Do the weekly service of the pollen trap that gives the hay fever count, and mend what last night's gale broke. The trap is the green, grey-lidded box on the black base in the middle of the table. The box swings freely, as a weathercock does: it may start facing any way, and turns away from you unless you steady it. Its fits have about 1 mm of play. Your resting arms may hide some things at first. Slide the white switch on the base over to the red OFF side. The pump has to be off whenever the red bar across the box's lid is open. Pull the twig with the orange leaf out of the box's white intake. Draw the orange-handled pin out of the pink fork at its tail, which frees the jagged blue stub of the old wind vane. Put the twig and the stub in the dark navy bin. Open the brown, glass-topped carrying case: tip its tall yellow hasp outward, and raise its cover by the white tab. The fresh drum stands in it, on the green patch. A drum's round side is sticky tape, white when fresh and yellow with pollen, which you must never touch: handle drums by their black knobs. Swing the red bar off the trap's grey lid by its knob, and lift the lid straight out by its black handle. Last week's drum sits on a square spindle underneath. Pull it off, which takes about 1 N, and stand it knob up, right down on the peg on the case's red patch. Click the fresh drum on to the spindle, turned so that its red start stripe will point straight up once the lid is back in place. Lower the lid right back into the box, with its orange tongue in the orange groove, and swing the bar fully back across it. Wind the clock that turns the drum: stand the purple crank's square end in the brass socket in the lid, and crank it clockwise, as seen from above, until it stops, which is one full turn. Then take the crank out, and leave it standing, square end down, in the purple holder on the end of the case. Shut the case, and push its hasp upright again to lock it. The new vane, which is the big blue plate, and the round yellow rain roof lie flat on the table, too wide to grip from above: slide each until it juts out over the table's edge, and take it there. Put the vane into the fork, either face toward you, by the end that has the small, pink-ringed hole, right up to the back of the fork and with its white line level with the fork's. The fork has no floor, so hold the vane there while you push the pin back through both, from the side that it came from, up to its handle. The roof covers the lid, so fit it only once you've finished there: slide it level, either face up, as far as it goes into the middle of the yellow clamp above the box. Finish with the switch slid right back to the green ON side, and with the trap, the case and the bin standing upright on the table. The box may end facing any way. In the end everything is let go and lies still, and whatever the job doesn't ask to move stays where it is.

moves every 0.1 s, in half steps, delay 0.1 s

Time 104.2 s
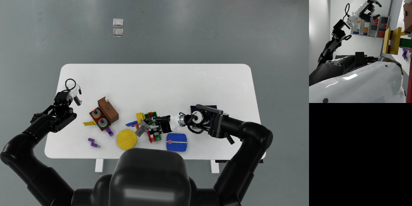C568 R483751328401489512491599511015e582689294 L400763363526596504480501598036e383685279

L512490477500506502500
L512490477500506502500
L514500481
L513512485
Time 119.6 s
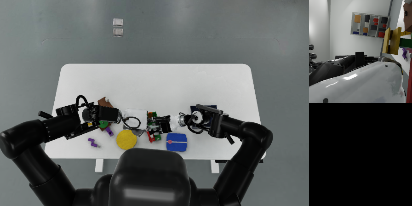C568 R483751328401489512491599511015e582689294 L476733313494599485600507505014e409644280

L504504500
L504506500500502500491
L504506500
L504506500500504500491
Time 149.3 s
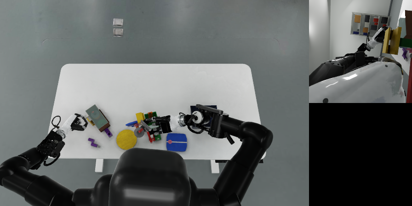C568 R483751328401489512491599511015e582689294 L404784338584548526461519590000e374697264

L507476491
L505478492500504500500
L505478492
L505478492500504500500
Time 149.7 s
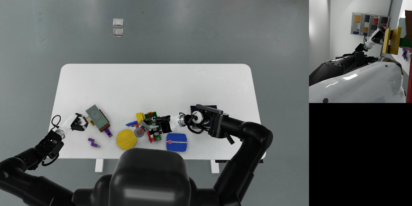C568 R483751328401489512491599511015e582689294 L407779336585547523465519592000e373694262

L505476492500506500500
L500486494
L501486494498502500514
L507484489498504500507
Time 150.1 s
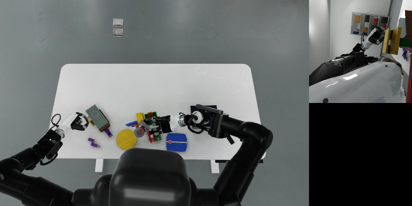C568 R483751328401489512491599511015e582689294 L409775335586546520468519593001e372690261

L509480491500504500500
L509480489500504500500
L509480489500506500500
L509480491500506500500
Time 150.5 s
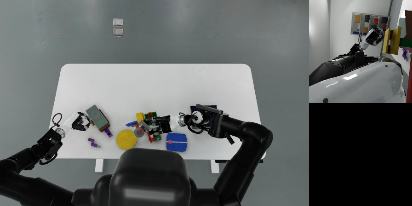C568 R483751328401489512491599511015e582689294 L413771334588545517472519594005e371688260

L509482491498504500500
L509482491498504500500
L509480491500506500509
L511482491500506500509
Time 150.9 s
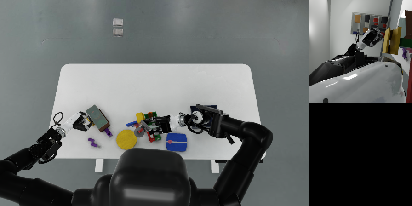C568 R483751328401489512491599511015e582689294 L416766332589545512477519595006e371685258

L513482491500506500500
L515482491500506500500
L513482491500506500500
L513482491500508500500
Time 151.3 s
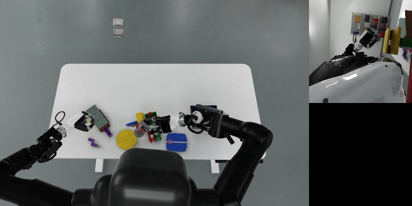C568 R483751328401489512491599511015e582689294 L420763330590544508483519597008e371683257

L513482491500506500500
L513482491500506500500
L513484491498506500511
L513484491498506500511
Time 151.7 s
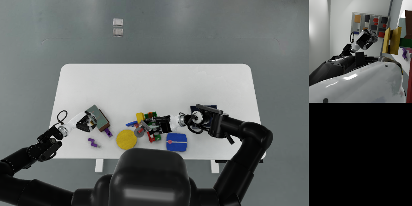C568 R483751328401489512491599511015e582689294 L424759328590543502488519597011e370681256

L515484491500508500506
L515484491500508502500
L515484491500506502500
L517484491500506500500
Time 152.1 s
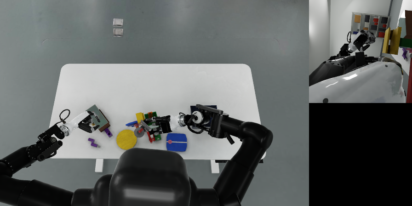C568 R483751328401489512491599511015e582689294 L429755326590543497494519598016e370679255

L515484491498508500500
L515484491498508500500
L515484493500506500511
L517486491500506500511
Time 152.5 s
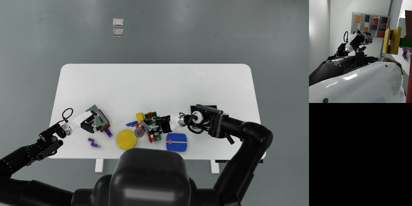C568 R483751328401489512491599511015e582689294 L433752324590543491500519598019e370678255

L517486491498508502506
L517486491498508502500
L517484491500506500500
L515486491500506500500
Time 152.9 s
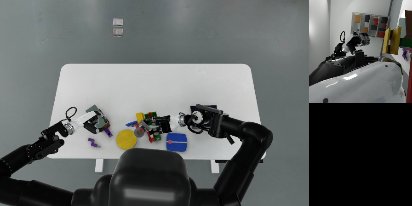C568 R483751328401489512491599511015e582689294 L438748322589543485506520598025e370677255

L515486491498508500500
L517486491498508502500
L517484491500508502512
L519484490500508500512
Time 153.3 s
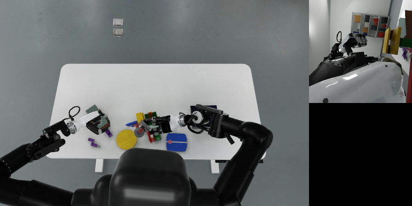C568 R483751328401489512491599511015e582689294 L442745320588543480512520597027e371676255

L517486493498506502507
L517486491498506502500
L521484490500508500500
L519486490498508500500
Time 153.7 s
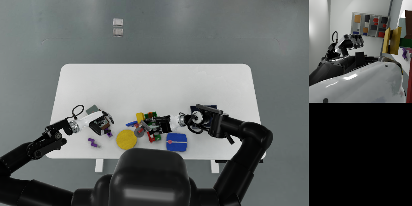C568 R483751328401489512491599511015e582689294 L446741318586544475518520596034e371676255

L519486490498508500500
L519486490498508502500
L521488490498508502507
L521488490498508500507
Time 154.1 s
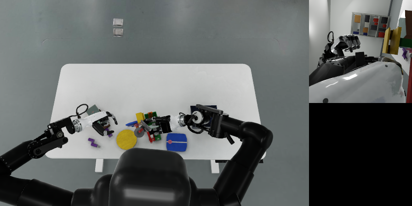C568 R483751328401489512491599511015e582689294 L451738316584544469524522595035e371675257

L521488490498508500505
L521488490498508502500
L523488490498508502500
L523488490500508502500
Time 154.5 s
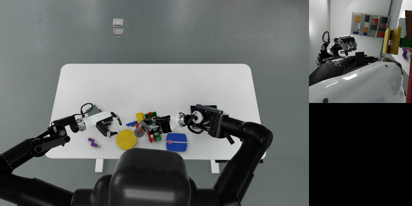C568 R483751328401489512491599511015e582689294 L456736314582544463530523593039e372675259

L523488488498508502500
L521490488498508502500
L523494490498508502500
L523496490498508502500
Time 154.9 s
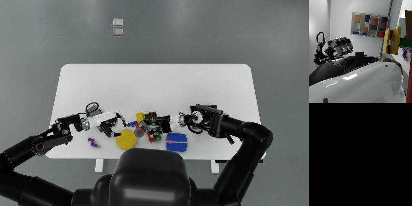C568 R483751328401489512491599511015e582689294 L460733312579545458535523591039e373674261

L523498488498510502500
L521500488498508502500
L517500493498506502500
L515498493498506500500
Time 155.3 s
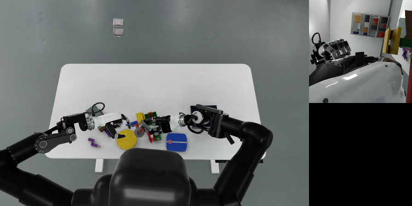C568 R483751328401489512491599511015e582689294 L465732309575546453540525588039e375675265

L515500493498506500500
L512500495
L510500497498504502500
L510500497
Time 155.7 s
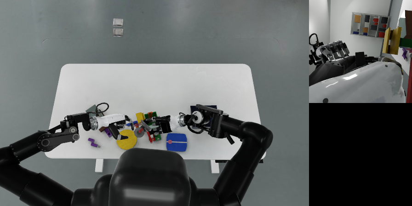C568 R483751328401489512491599511015e582689294 L468732308573546450544525586039e376675267

L510500497500502502500
L506502498
L504502498498502500500
L504504498
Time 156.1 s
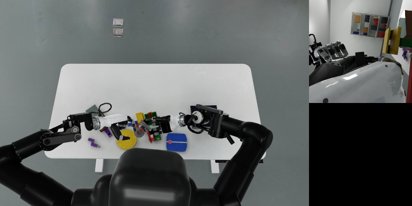C568 R483751328401489512491599511015e582689294 L470732307571547448545526585039e377675269

L506504500498502500500
L504504500
L504504500
L502504500500500502500
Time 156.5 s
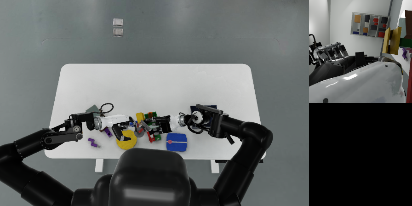C568 R483751328401489512491599511015e582689294 L472732306571546446547526584039e377675270

L504504498
L504504498498502502500
L504504498
L502504502
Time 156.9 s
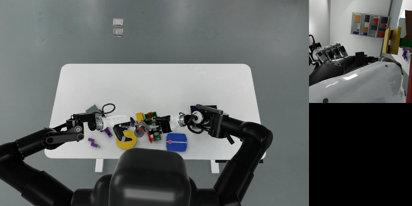C568 R483751328401489512491599511015e582689294 L473733306569547445548527584039e378675271

L502504502
L502504500500502500500
L502506500
L502506500
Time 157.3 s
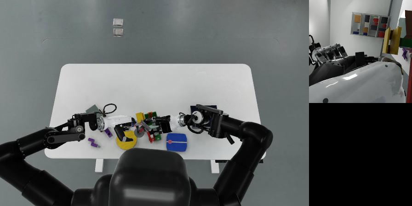C568 R483751328401489512491599511015e582689294 L474733305569547444549526583039e379676272

L500506500
L498504500
L498504500
L498504500
L498504500
L498504500
L498504500
L498504500
hold
